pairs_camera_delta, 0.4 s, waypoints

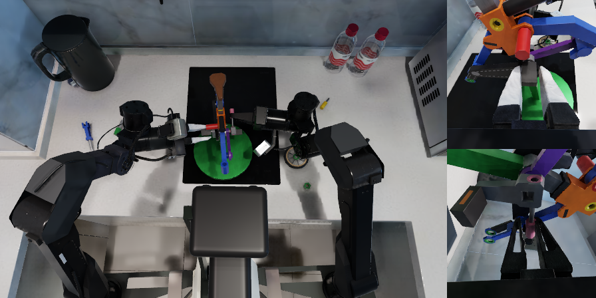R 34 -94 820, -99 -13 2, -1 -8 -100, 10. L -47 -44 780, 93 -12 35, 17 98 -11, 15. Camera 929, -1 -32 -95

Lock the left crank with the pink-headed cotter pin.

R: position x=+0 y=+4 z=-1 rotation rx=+0.4 ry=+0.1 rz=+0.7 grip=-10 | L: position x=+0 y=+0 z=+0 rotation rx=+0.1 ry=+0.1 rz=-0.2 grip=-15
